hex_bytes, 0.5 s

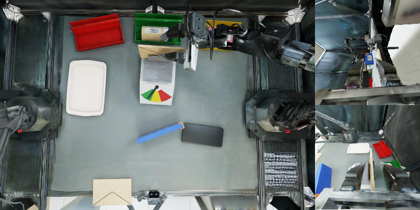R 24 513 218, -91 41 7, 7 -2 100, 44. L -161 657 -367, 89 -1 45, 1 100 1, 33. Camera 705, 2 100 7, 100 -2 0

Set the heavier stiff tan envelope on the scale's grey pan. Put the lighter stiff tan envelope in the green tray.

7F48158047EC7FA80051680080080080080080084A
